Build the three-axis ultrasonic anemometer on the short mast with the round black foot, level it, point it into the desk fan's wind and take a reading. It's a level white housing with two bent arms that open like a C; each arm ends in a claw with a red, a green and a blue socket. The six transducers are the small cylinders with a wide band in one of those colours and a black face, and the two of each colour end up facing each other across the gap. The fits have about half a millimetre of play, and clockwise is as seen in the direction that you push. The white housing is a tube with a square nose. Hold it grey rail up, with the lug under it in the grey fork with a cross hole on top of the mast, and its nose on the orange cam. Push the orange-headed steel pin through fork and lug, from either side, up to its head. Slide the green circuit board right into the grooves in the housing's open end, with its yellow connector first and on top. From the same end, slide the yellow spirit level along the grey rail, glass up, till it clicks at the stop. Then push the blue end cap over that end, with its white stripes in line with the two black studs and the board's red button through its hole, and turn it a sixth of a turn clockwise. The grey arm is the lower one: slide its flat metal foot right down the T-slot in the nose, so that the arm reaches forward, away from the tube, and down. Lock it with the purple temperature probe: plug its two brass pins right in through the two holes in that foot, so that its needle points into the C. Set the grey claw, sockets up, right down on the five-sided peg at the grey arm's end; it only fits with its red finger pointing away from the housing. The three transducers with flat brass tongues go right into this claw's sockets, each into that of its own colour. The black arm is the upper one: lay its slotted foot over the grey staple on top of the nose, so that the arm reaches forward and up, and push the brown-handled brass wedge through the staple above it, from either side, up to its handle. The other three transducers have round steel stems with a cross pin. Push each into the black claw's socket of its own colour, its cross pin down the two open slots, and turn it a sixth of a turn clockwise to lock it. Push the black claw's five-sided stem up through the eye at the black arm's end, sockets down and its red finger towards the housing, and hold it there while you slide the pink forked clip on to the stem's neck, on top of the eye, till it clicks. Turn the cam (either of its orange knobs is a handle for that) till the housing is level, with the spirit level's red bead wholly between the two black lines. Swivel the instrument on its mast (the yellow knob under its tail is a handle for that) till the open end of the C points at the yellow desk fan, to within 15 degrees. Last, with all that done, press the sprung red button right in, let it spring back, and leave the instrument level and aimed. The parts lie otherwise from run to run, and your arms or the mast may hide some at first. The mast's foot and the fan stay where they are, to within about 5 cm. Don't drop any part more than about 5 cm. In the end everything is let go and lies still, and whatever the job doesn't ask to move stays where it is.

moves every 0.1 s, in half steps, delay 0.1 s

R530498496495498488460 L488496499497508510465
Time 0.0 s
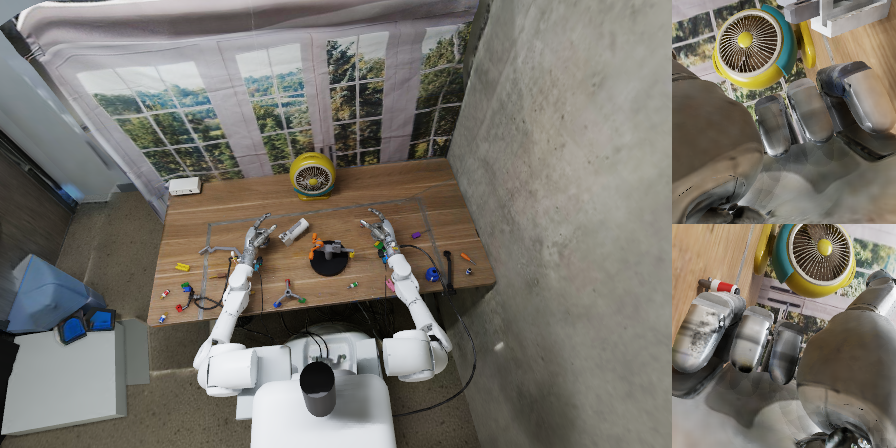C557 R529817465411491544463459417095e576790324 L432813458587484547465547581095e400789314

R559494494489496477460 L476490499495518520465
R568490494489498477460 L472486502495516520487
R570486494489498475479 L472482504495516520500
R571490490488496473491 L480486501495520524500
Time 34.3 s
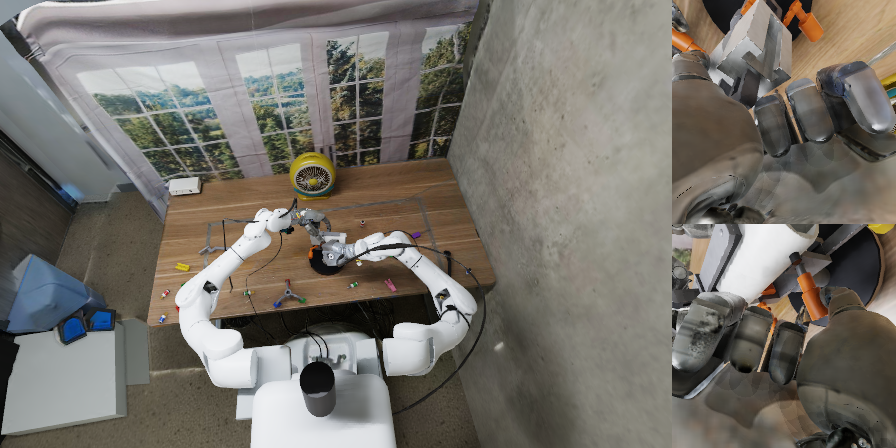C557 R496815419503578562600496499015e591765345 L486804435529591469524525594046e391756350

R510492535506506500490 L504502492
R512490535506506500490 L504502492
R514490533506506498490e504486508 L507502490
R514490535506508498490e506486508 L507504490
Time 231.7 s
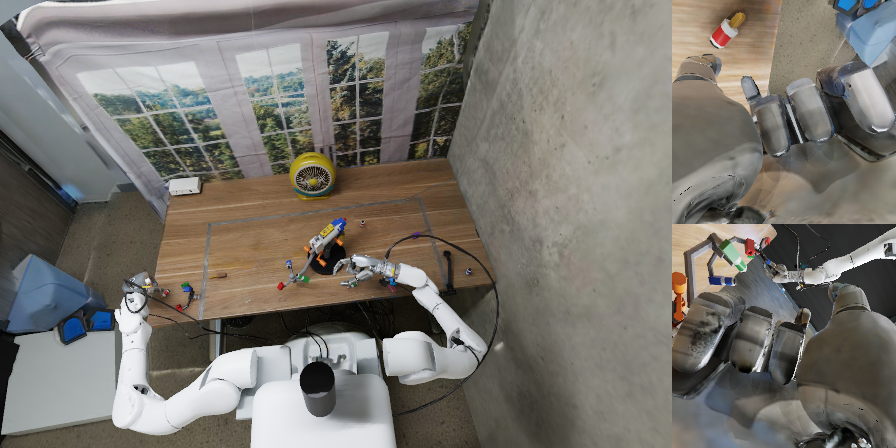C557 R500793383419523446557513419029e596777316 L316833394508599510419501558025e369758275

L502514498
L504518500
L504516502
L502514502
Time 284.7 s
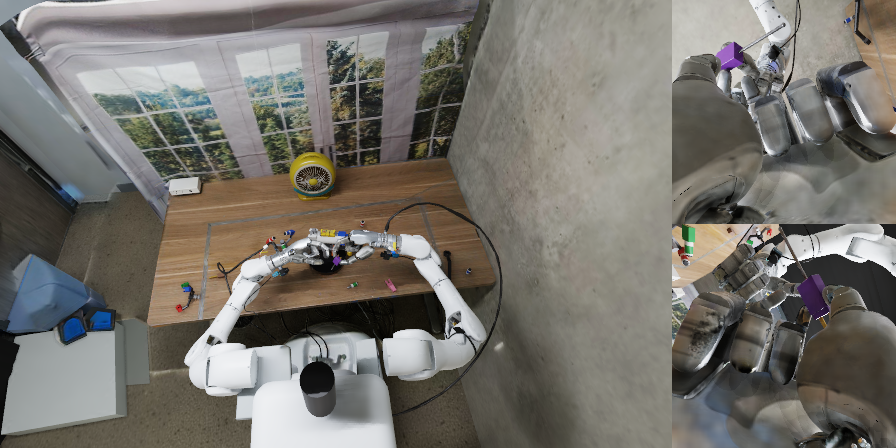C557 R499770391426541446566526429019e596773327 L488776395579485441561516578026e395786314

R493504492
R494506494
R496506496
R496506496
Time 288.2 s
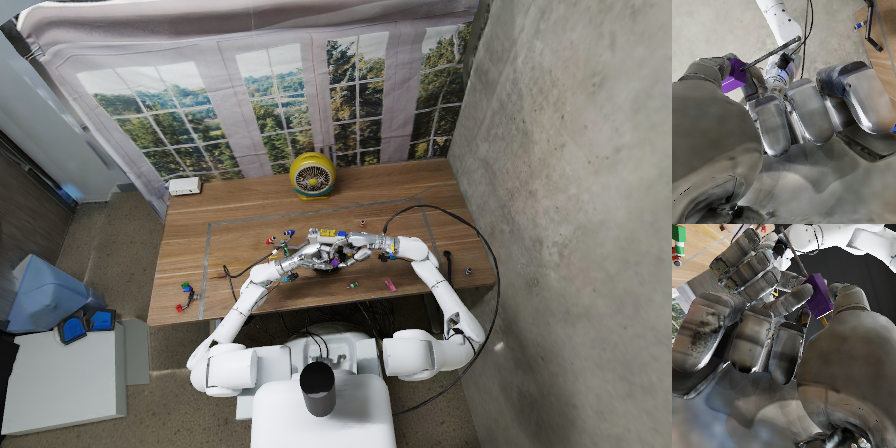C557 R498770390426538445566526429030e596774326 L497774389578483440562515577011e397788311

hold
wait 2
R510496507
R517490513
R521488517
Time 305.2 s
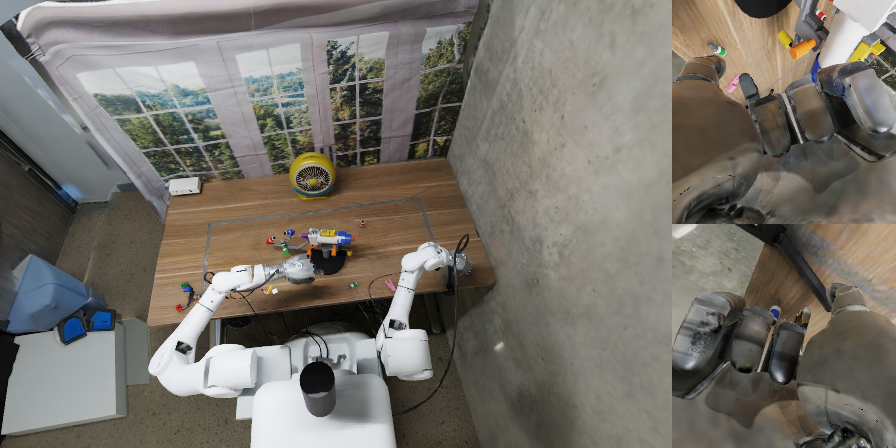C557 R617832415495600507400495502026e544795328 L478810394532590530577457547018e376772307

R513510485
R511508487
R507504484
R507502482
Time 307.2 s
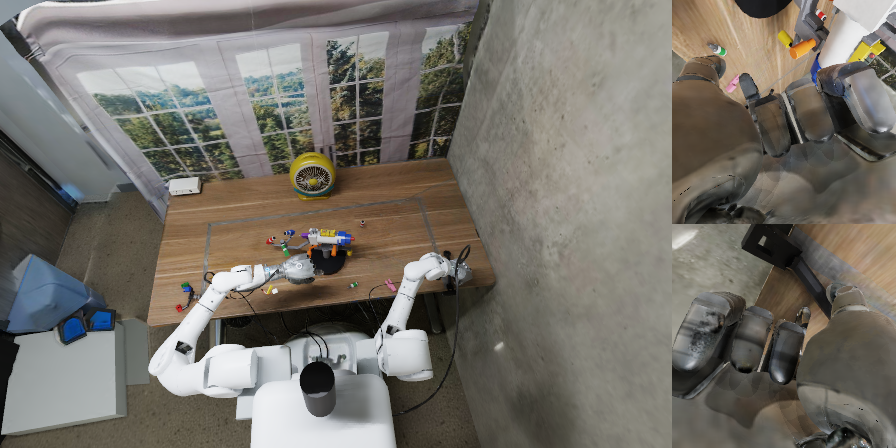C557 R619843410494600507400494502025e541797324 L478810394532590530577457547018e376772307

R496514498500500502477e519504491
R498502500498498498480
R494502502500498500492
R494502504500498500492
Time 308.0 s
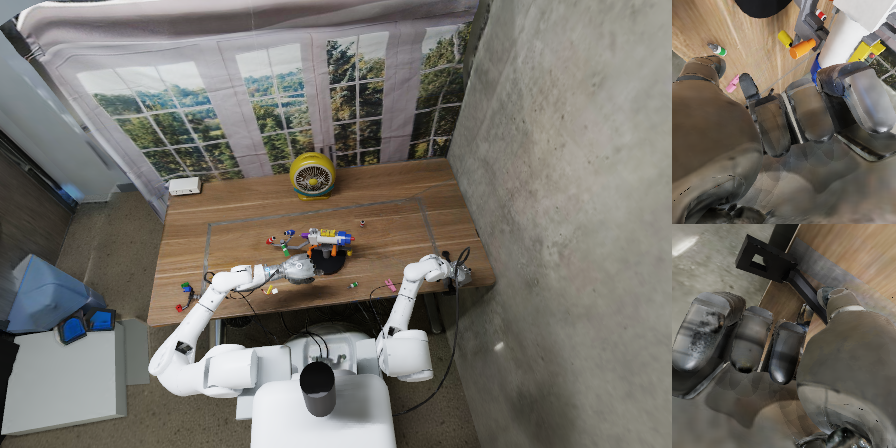C557 R618845409493600507400493503011e542797323 L478810394532590530577457547018e376772307

R500440504
R502456508
R500480508
R496496504
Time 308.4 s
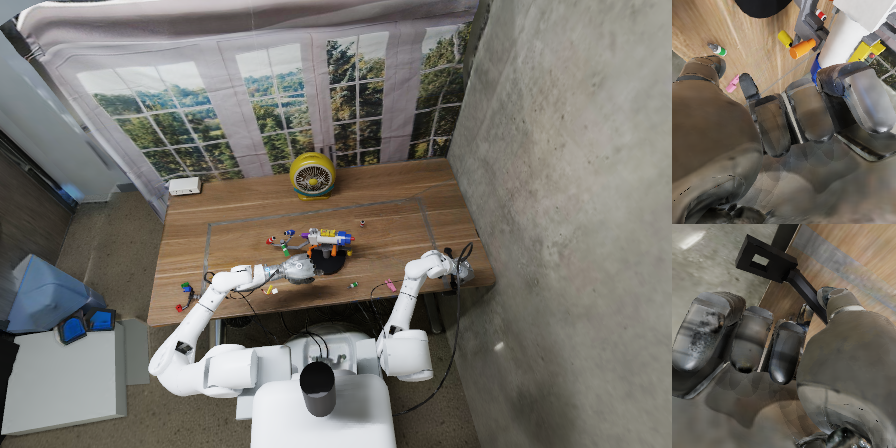C557 R619837409494600507400494503011e543797323 L478810394532590530577457547018e376772307

R496498504
R498498504
R498500504
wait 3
R487476509512488503492
R477452519524478503492
R475438515528474502492
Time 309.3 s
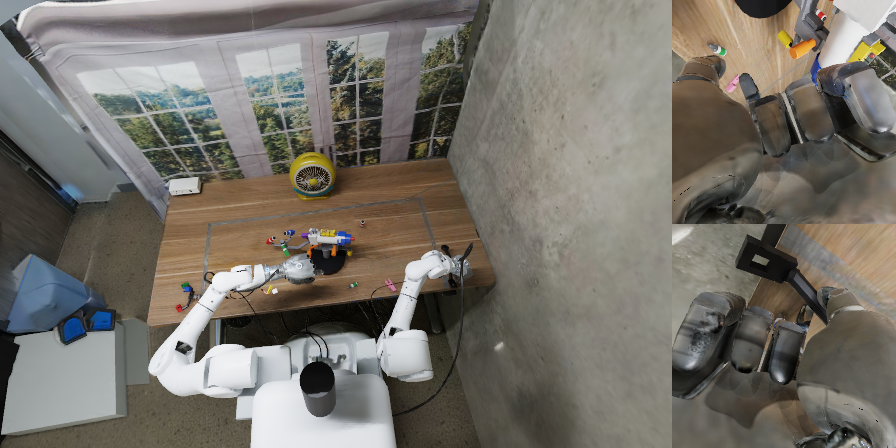C557 R616834412491599512400491497011e544797321 L478810394532590530577457547018e376772307

R471442510526474502492
R465442510524472503492
R461442508522472503492
R462442506522472501492
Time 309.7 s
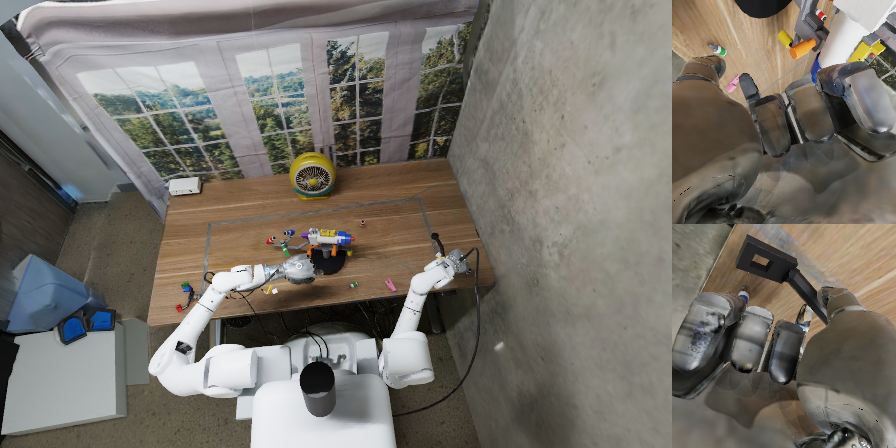C557 R607822417483594528404491474011e545800310 L478810394532590530577457547018e376772307

R457442507522470501492
R449444507520470503492e527502454
R445442509518470501492e531500460
R435444510514468499492
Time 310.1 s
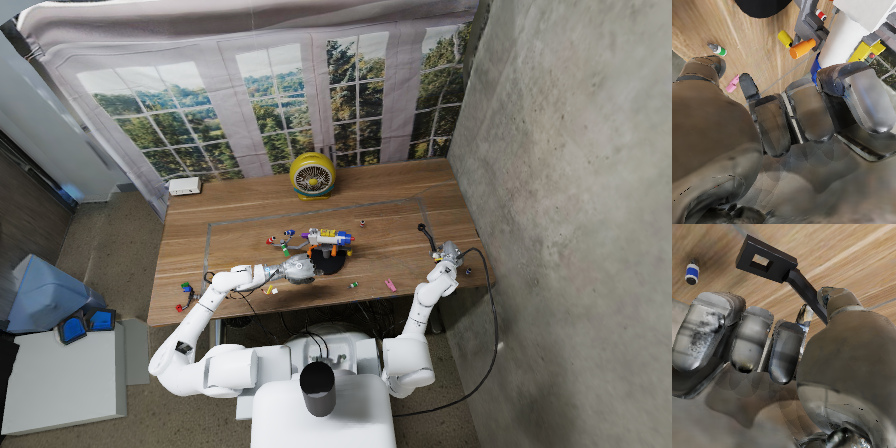C557 R595810421472589538413493452011e548800302 L478810394532590530577457547018e376772307

R425444513514466501492
R431454512510470501492
R443464507508476498492
R445468507506478498492
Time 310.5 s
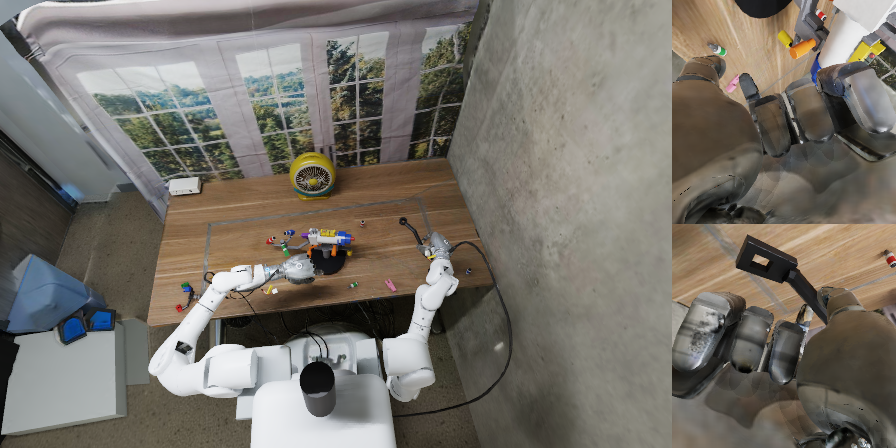C557 R580800424463585538426498433011e552800299 L478810394532590530577457547018e376772307

R464480504504486500492e524498495
R457480507502486500492e528496498
R447478509502482498492
R431472512504478498492
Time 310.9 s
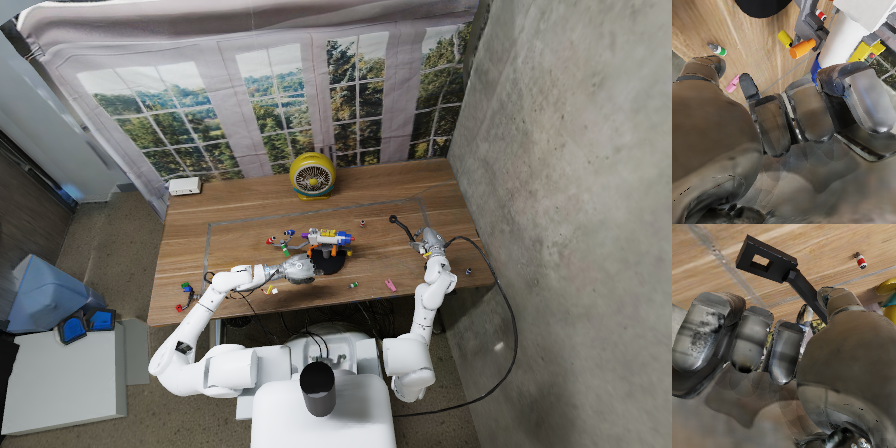C557 R571795425459584536434500425011e555800299 L478810394532590530577457547018e376772307

R455478507504486498492
R453480507502486498492e526496508
R441480508500484498492e533494514
R429476512500480496492
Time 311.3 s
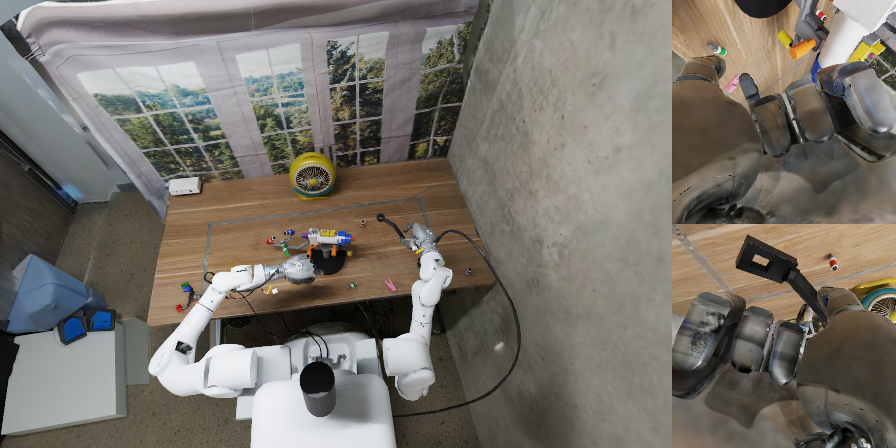C557 R560791427456584532443502418011e558799301 L478810394532590530577457547018e376772307

R451482507502486498492
R451482507502486498492
R441482508500484498492e528492526
R425476511498482496492e536488536
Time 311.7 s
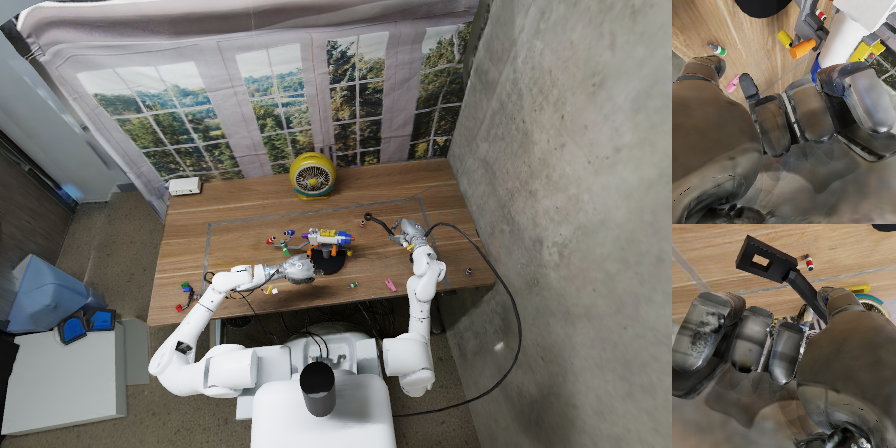C557 R549788429454584528453503412011e561799305 L478810394532590530577457547018e376772307

R451486507498488496492
R449484507500488496492
R439486508498486496492
R425482509498482496492e531482546
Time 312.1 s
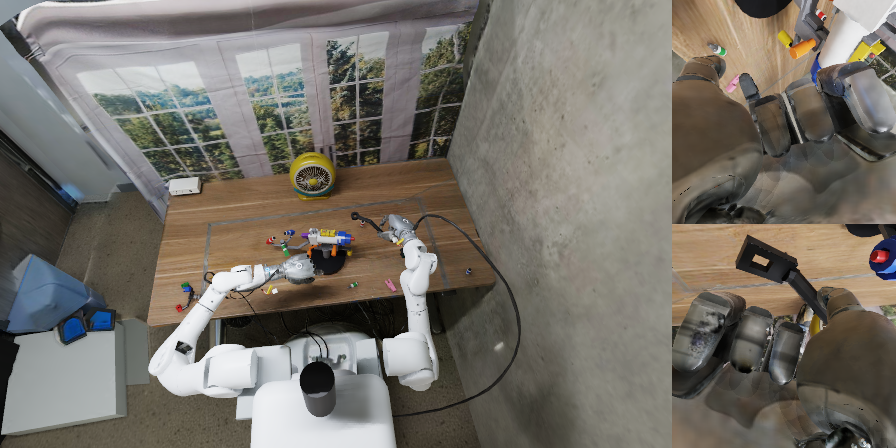C557 R538785430454586522461503408011e566797310 L478810394532590530577457547018e376772307

R451486509500488498492e540482533
R453488507498490496492
R441490508496488496492
R423484509496484496492
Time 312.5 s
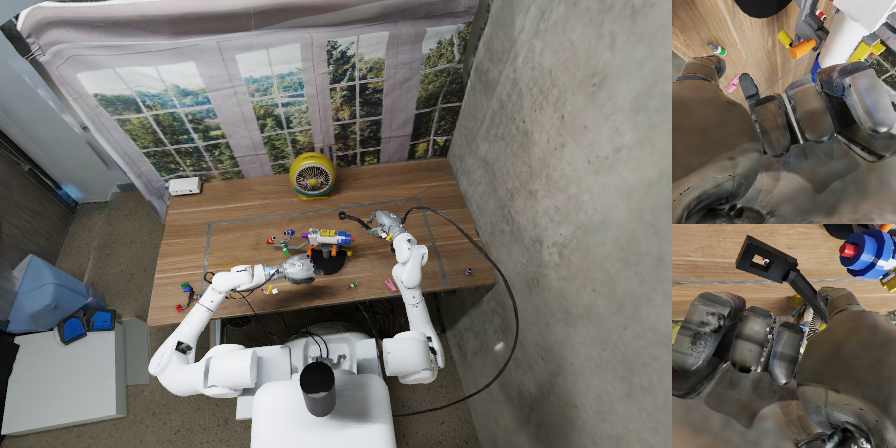C557 R526783432454587517470502405011e570794318 L478810394532590530577457547018e376772307

R449488509498490496492e528476542
R449488509498490496492e535470544
R441492508498490494492
R423488507496486494492
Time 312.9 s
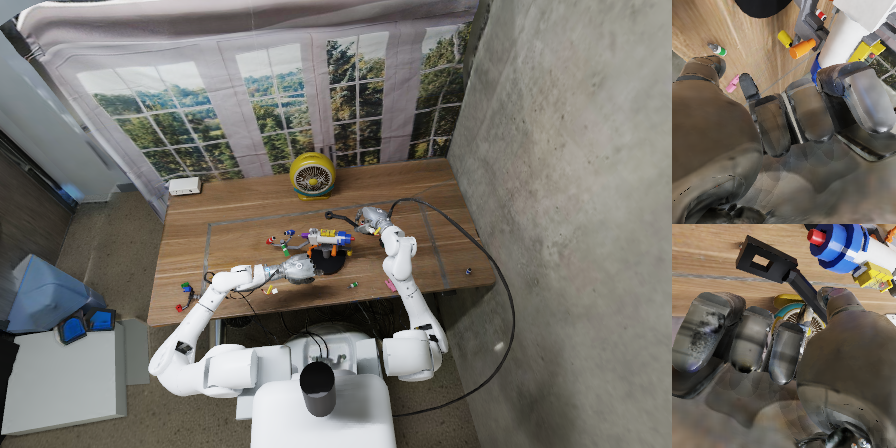C557 R515781433455589511478501403011e573790327 L478810394532590530577457547018e376772307

R448492505496490496492e513472547
R447490507498492498492e517466549
R443492511498494494492
R423490507498490494492
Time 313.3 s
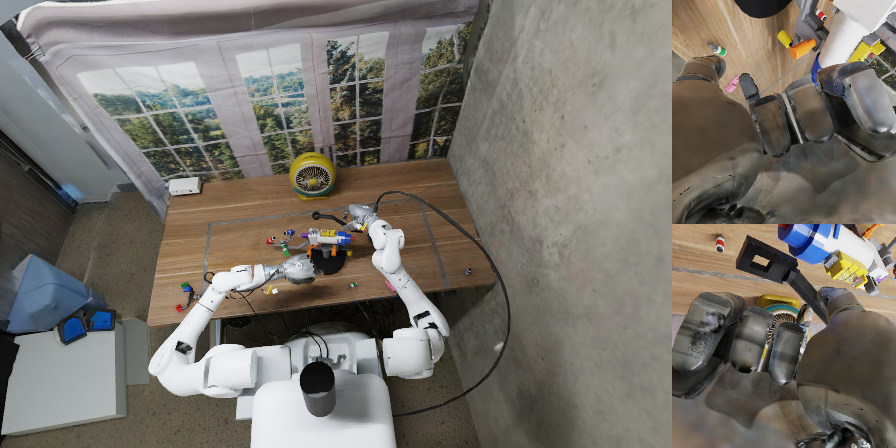C557 R503780434457590506484499401011e573785337 L478810394532590530577457547018e376772307

R446490505498494498492
R446492505e499470544
R437494508e495466550
R425496507
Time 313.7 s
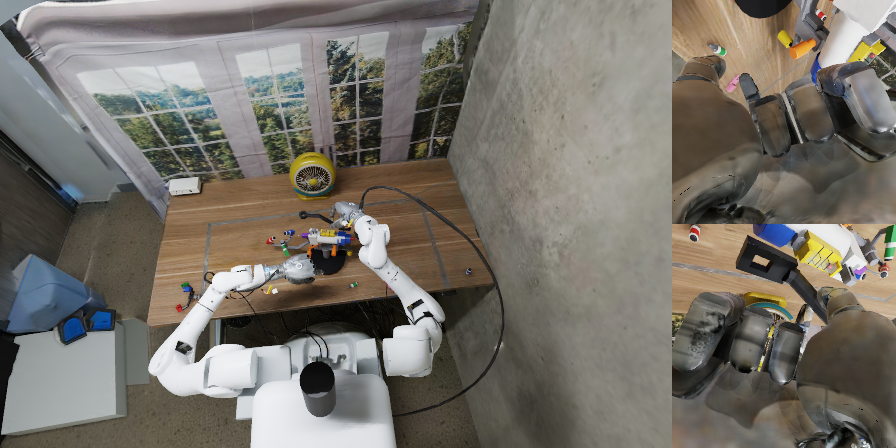C557 R492779435458590504487498401011e570781346 L478810394532590530577457547018e376772307

R446494505
R444496501
R436498504e473474540
R420498503e463468546
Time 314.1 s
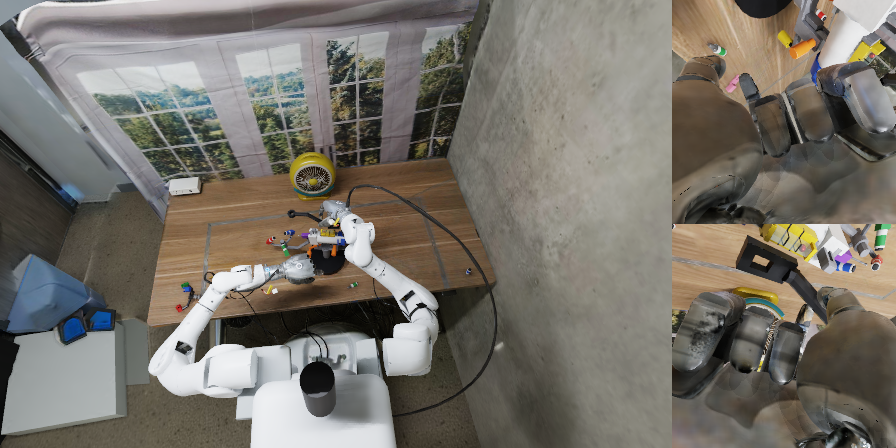C557 R480778437458591504486498401011e565777353 L478810394532590530577457547018e376772307

R446494503
R450494505
R448498505
R444500503
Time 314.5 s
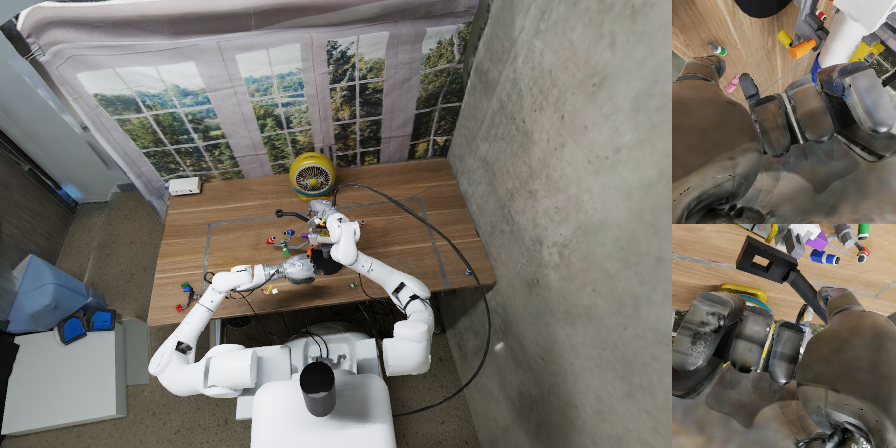C557 R469778437458591504487498401011e559774359 L478810394532590530577457547018e376772307

R454498501
R464496504
R476496503
R488504501
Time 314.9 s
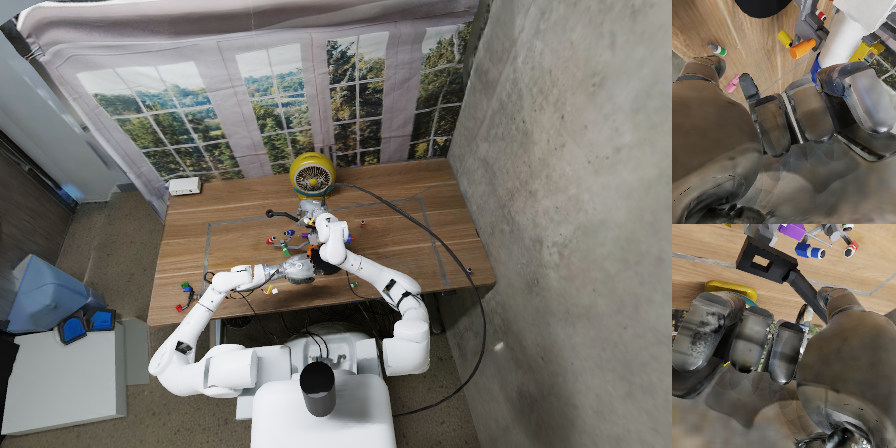C557 R461779438458591503487498401011e552773361 L478810394532590530577457547018e376772307

R498512502
R502518500
R502520498
R502518500
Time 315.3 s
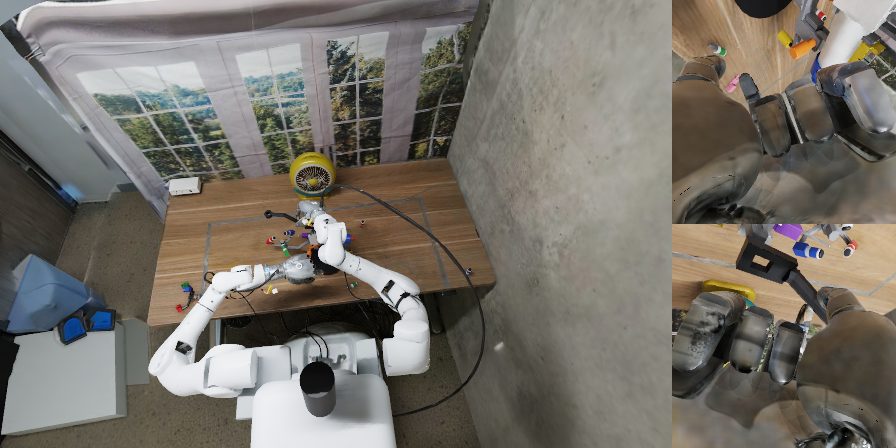C557 R460780438458591504488498401011e551773360 L478810394532590530577457547018e376772307

R504516500
R504512500
R504506502
R504500502
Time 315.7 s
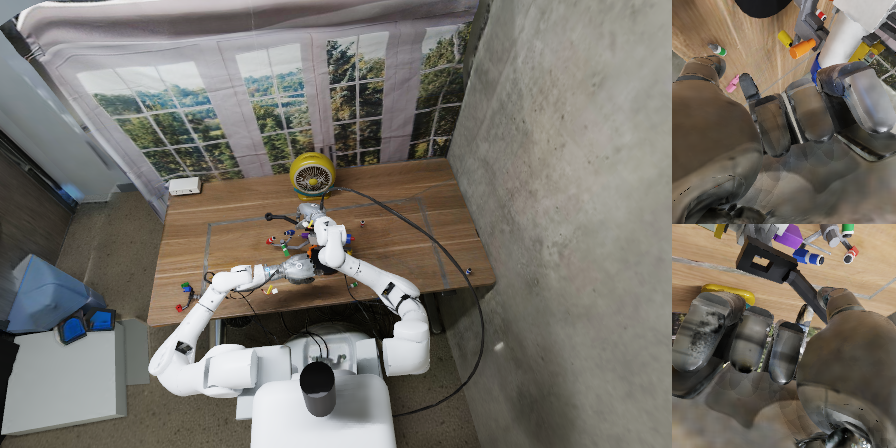C557 R460783437459591504488498401011e551775359 L478810394532590530577457547018e376772307

R504498502
R504498504
R504498504
R504498502
hold
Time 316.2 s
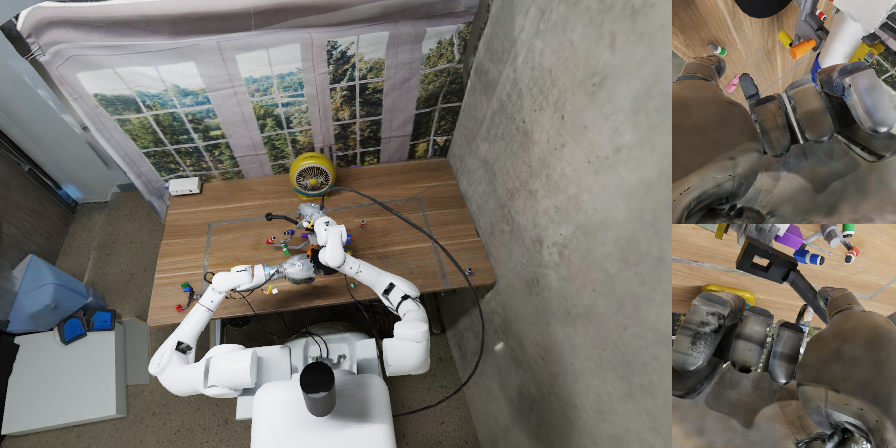C557 R460783438458591504487498401011e551775358 L478810394532590530577457547018e376772307

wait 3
R500500502
R502500502498504500492
R502502502
hold
R494506498
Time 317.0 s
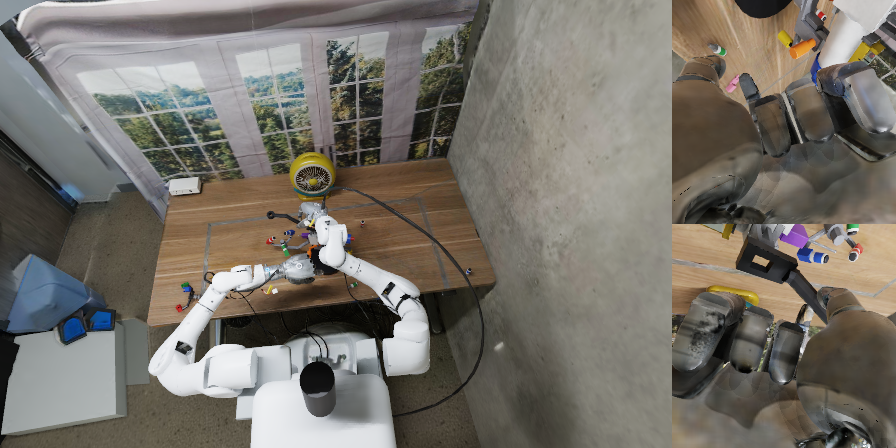C557 R461783439458591504485497401011e551775359 L478810394532590530577457547018e376772307

R496508498
R496508496
R496510494
R496510496
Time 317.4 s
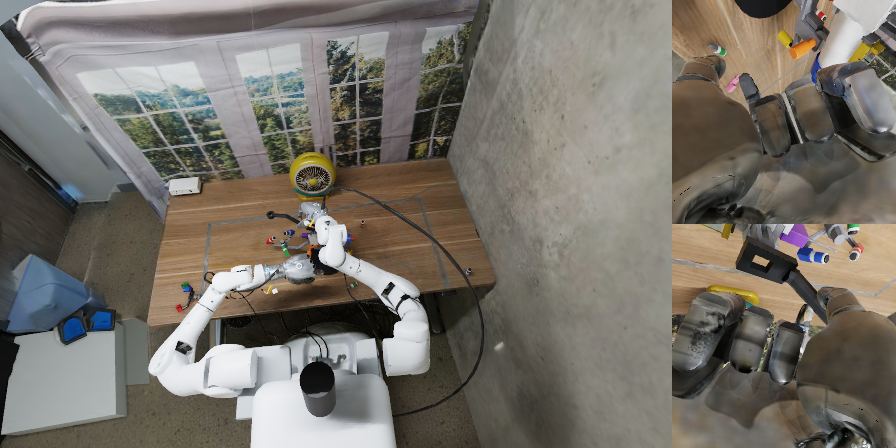C557 R461783439458591504485498401011e551775358 L478810394532590530577457547018e376772307

R496510496
R496510496
R498510496
R498510496
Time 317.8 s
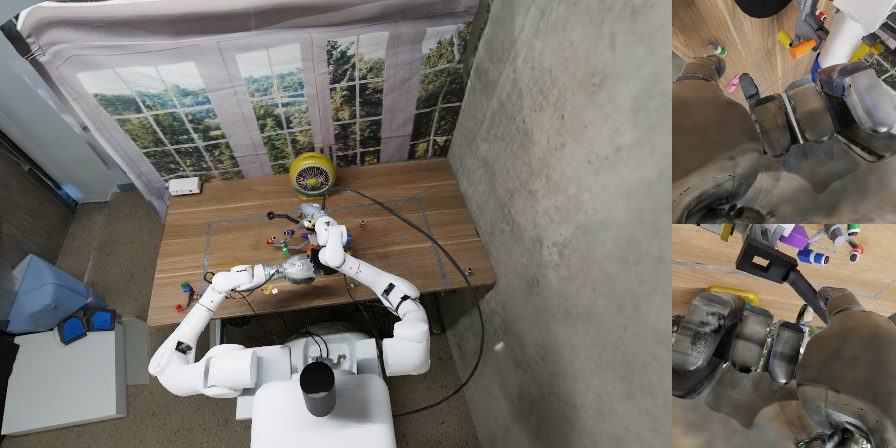C557 R461784439458591504485498401011e551776358 L478810394532590530577457547018e376772307

R498508496
R498512498
R500518498
R500522496
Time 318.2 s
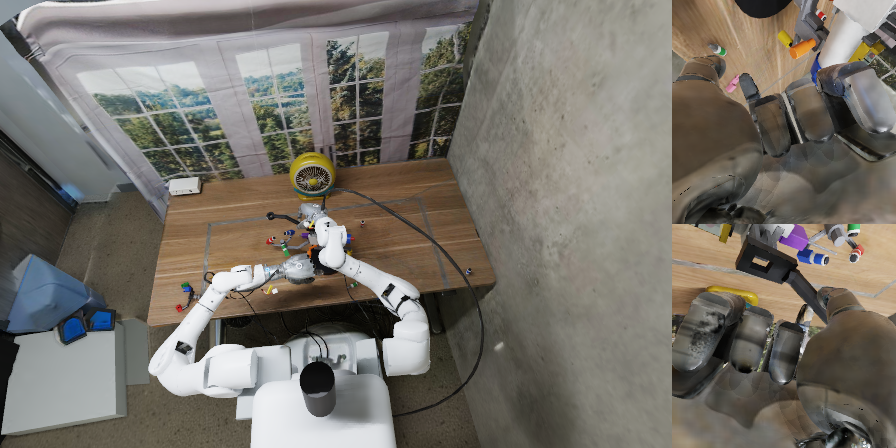C557 R461785439458591505485498401011e551776357 L478810394532590530577457547018e376772307

R502524496
R504526496
R504526496
R506524498e495514488
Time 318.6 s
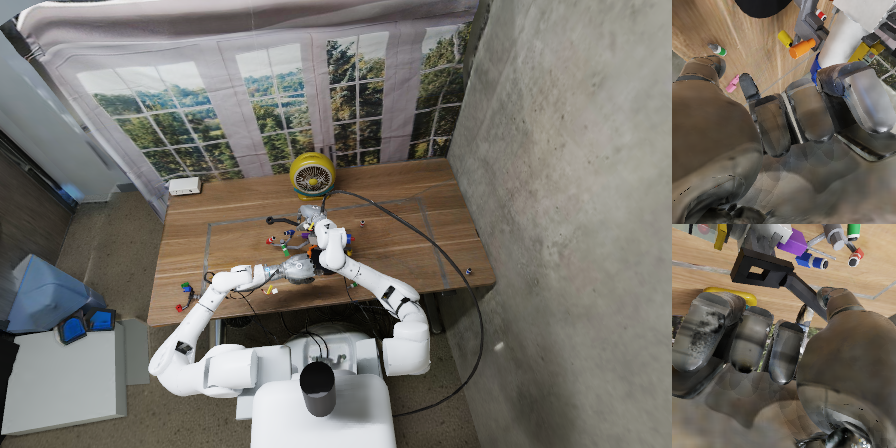C557 R460787438458591505486499401010e551778356 L478810394532590530577457547018e376772307

R506522498e495512488
R500500500500500500492
R500500500
hold
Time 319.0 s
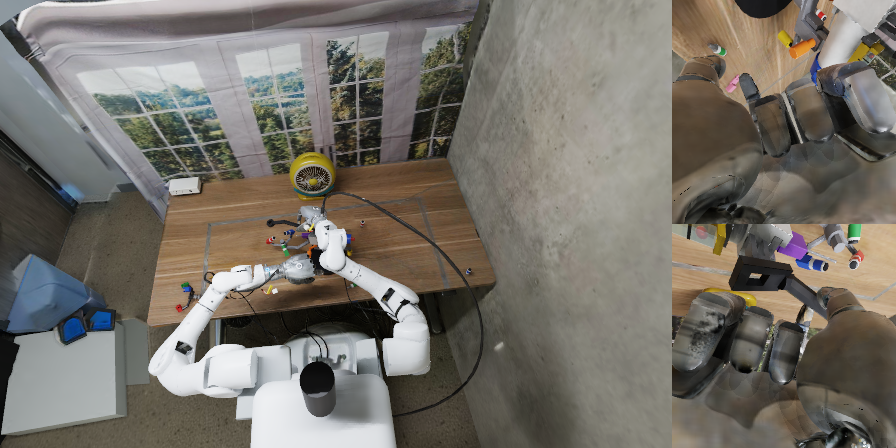C557 R460788438458590505486499401010e551779355 L478810394532590530577457547018e376772307

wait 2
R500494500
R498486500
R500484500497500512492
R498484500497500522492
